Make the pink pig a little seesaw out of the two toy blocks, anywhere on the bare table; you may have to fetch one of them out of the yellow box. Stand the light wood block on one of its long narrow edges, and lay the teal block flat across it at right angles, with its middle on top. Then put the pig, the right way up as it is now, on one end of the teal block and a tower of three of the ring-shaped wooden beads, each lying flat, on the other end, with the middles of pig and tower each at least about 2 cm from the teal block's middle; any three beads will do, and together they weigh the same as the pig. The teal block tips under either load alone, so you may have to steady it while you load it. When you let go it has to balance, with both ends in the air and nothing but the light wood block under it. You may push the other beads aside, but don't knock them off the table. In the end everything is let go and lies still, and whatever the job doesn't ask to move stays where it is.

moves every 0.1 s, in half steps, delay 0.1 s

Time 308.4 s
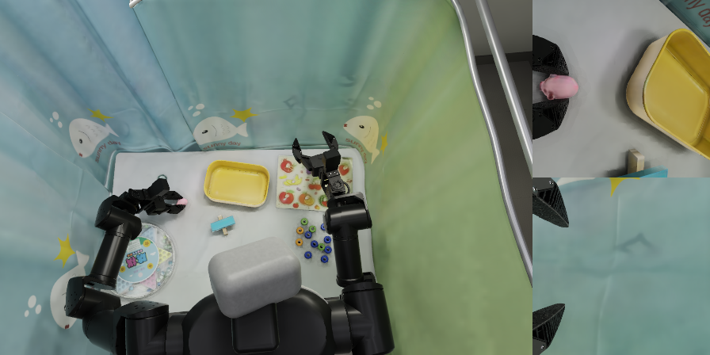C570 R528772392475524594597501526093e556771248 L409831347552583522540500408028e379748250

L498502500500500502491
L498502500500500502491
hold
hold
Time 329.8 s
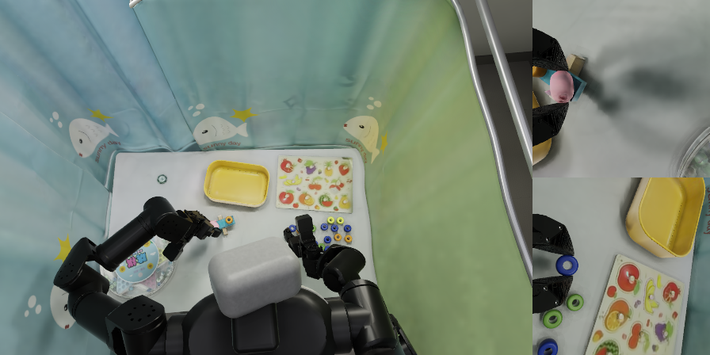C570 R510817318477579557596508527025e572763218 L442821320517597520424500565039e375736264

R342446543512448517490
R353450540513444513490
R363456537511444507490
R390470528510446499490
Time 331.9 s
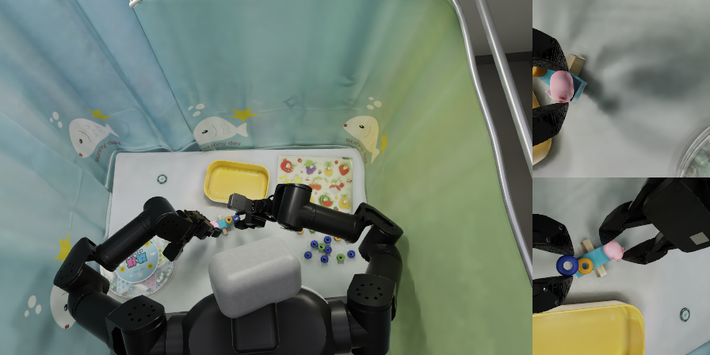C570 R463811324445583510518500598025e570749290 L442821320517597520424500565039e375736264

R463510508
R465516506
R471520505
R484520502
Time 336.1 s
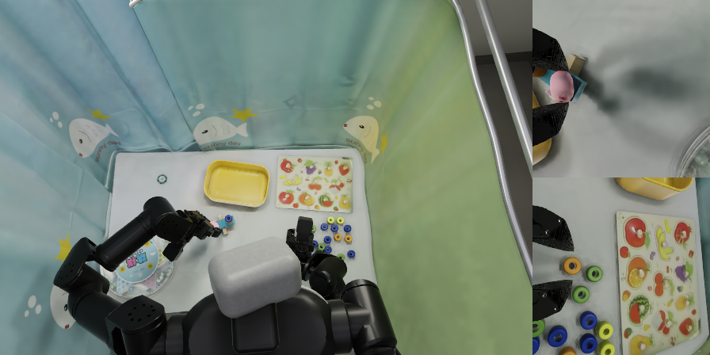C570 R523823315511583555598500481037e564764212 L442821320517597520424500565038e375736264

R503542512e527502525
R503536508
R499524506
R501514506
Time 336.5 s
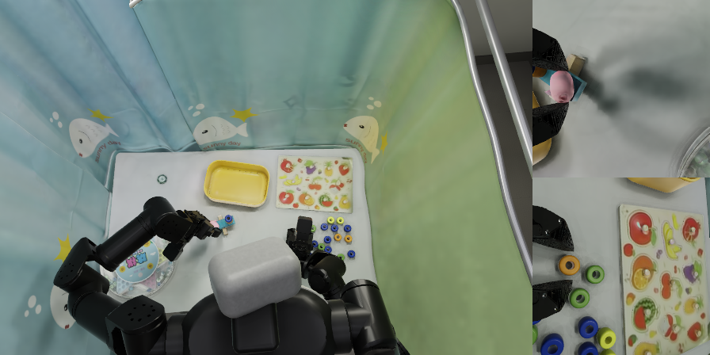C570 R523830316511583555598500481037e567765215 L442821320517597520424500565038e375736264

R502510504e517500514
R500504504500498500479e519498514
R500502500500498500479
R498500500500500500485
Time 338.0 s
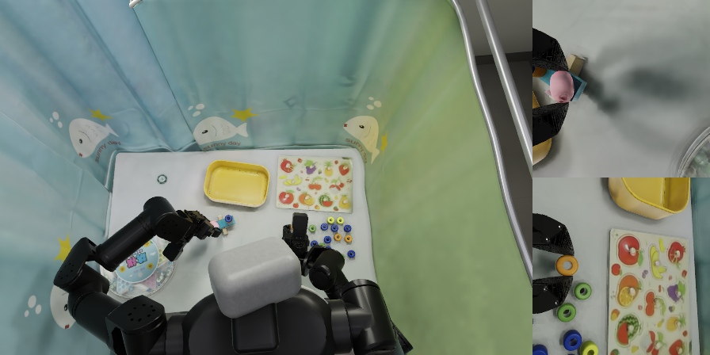C570 R514820320500581559600504493026e569766222 L442821320517597520424500565038e375736264

R339422556522440517490
R335422552523432515490
R342426547521428510490
R369438538518428504490
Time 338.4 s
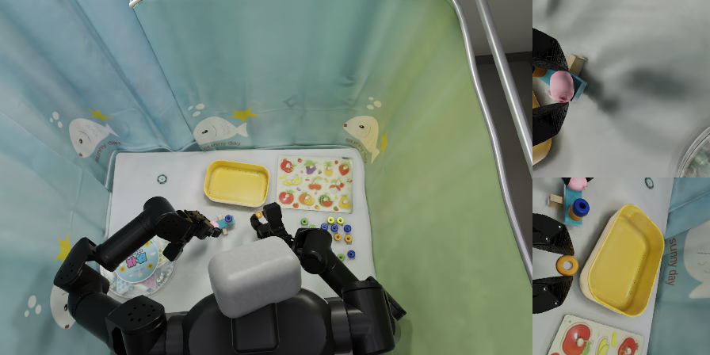C570 R480806329462571560591514540026e570768243 L442821320517597520424500565038e375736264

R388448530516428500490
R424470516511432491490
R453488505508436483490
R485508494504444478490
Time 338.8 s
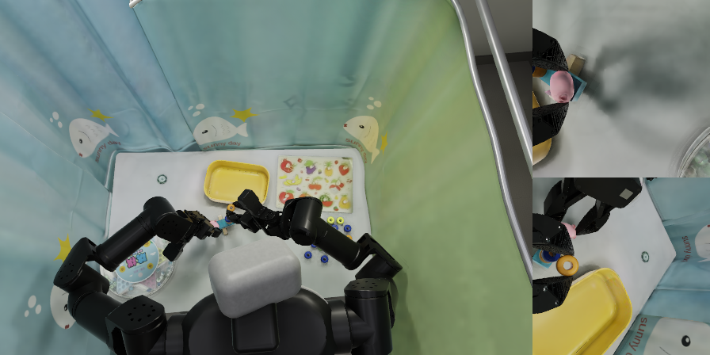C570 R458798331436568537558509581026e570761271 L442821320517597520424500565038e375736264

R508522487503450474490
R525532477501458474490
R533530478501466474490
R530526481500478480490
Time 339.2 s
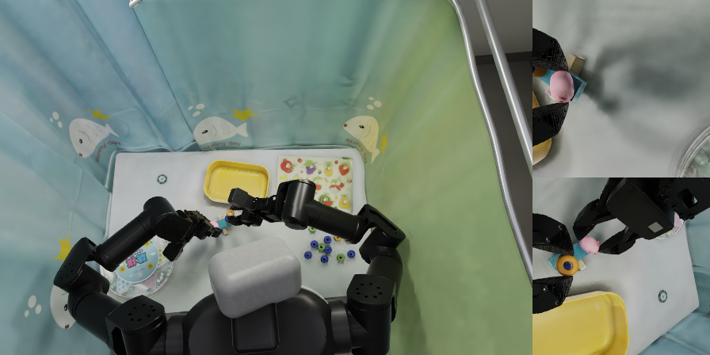C570 R459803326439578515527502596026e571749288 L442821320517597520424500565038e375736264

R521516488501486488490
R515510494501494494490
R506502501
hold
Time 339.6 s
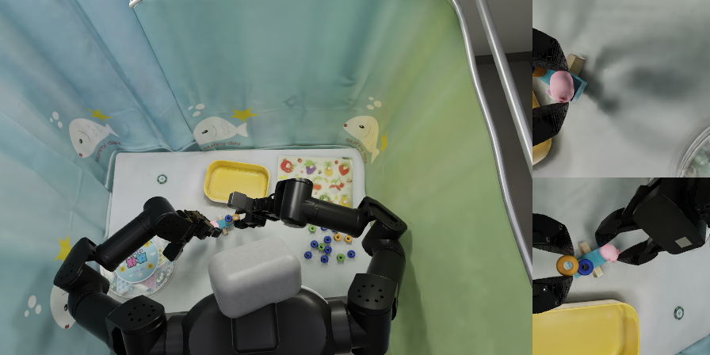C570 R463806323445583510519500598026e572745293 L442821320517597520424500565038e375736264

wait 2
R492500503
R485500504
R473504505
R465510506
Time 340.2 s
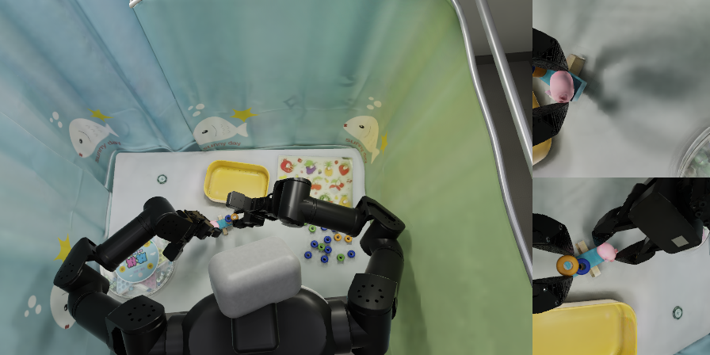C570 R461806324445583510519500598026e570745293 L442821320517597520424500565038e375736264

R465518504
R471522505
R486520502e487496509
R494516499e497494508
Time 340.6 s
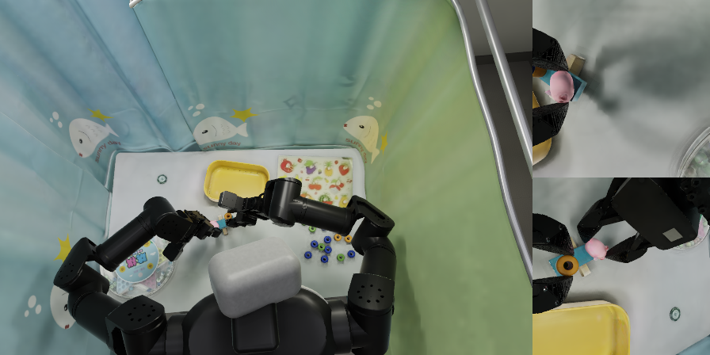C570 R455809325445583511519500598026e565746294 L442821320517597520424500565038e375736264

R500512500
R504510500
R502504502
R502504502
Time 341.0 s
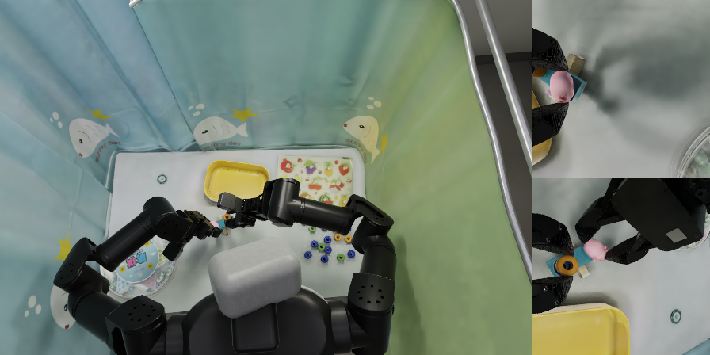C570 R455811325444583510518500598026e564746295 L442821320517597520424500565038e375736264

hold
hold
hold
R500500500500500500514
R500500500500500500513
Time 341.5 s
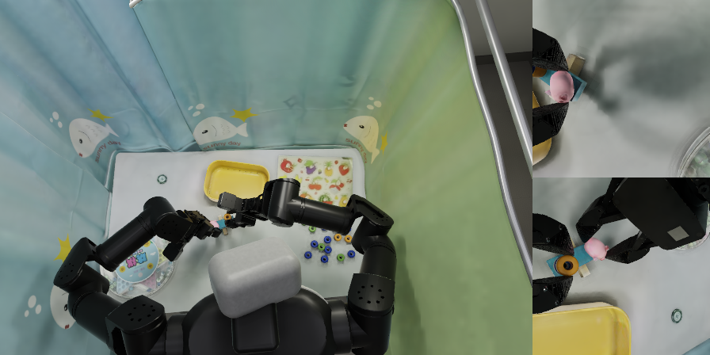C570 R455811325445583510519500598027e564746295 L442821320517597520424500565038e375736264

R500500500500500500509
hold
R502494498 L500500500500500500509
R506490499 Le495488506
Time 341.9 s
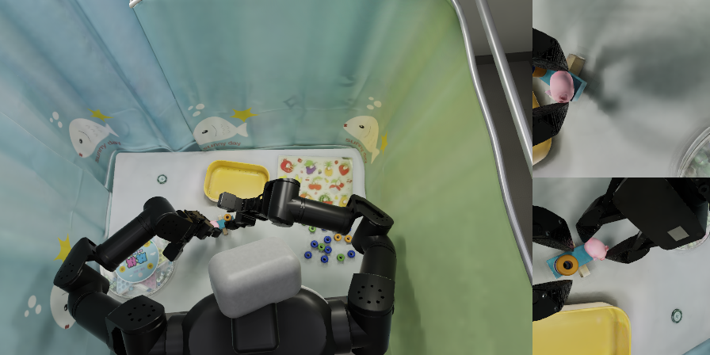C570 R455811325445583510518500598037e565746295 L442821320517597520424500565038e375736264

R510480499 L500500500500500500514e493486507
R512474499 L496500498500500502508
R512464501498498500500 L500500498500500500514
R516458504494494499500 L500500500500500500510
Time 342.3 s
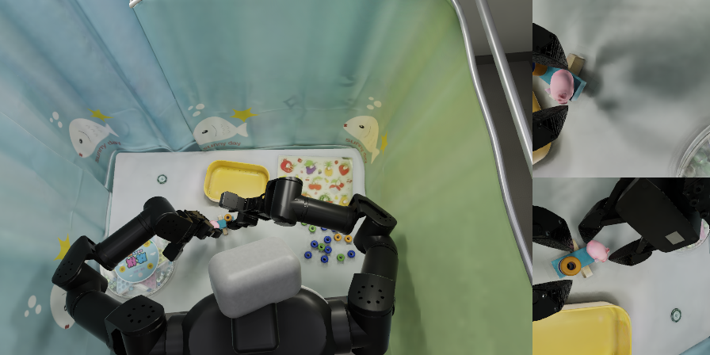C570 R457808324445583509518501598037e566744296 L442821320517597520424500565047e374734265

R515450510490488499500 L498490500500500500507
R517448514486486498500 L496480500
R520448520484482498500 L492462501
R522450521482480498500e505420543 L490448503
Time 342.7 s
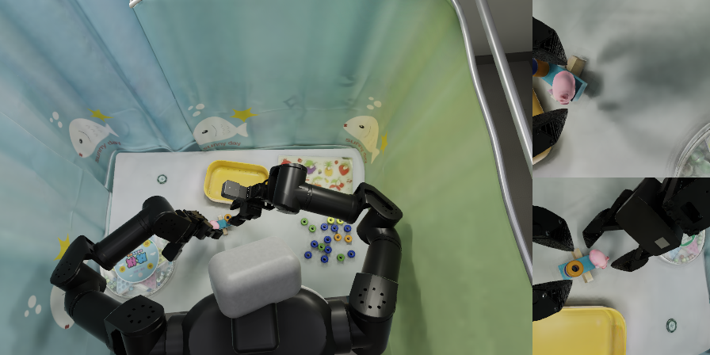C570 R460798324445583495508511599037e567736301 L442818320517597519424501565055e373733265

R523452525482480496500 L487438507
R526454523480478496500 L487434505
R522462523482482498500 L487438507e481456506
R516472518484484498500 L487444507e483456506
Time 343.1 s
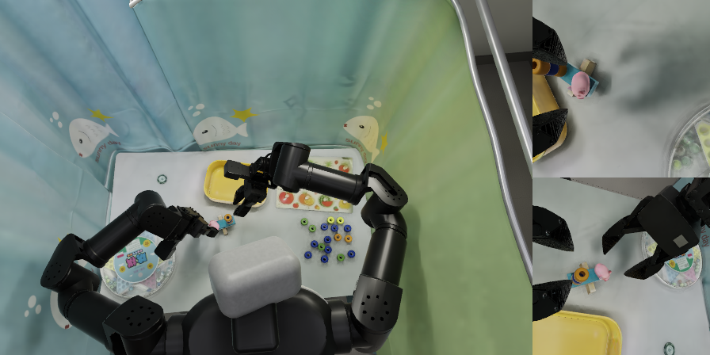C570 R464788327448581473492527596037e567722309 L440806319517597519424501565055e371728265

R511486511490488497500 L488460503
R507496511494492497500 L492474501
L496488500
hold
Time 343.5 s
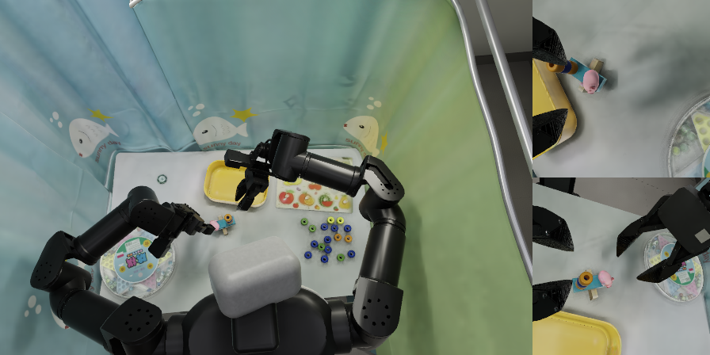C570 R467785329452579463485534593037e564717311 L438799320517597520424500565055e369722266

hold
hold
hold
hold
hold
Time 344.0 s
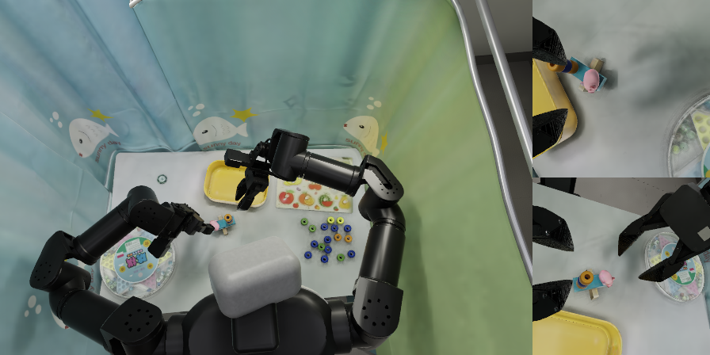C570 R467785329452579463485534593037e564716311 L438799320517597520424500565055e369722266

hold
hold
hold
hold
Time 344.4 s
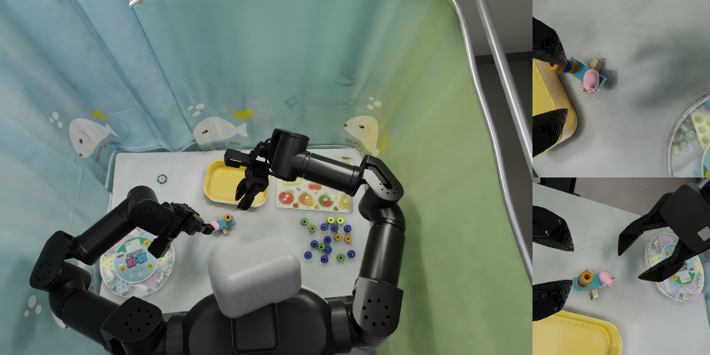C570 R467785329452579463485534593037e564716311 L438799320517597520424500565055e369722266

hold
hold
hold
hold
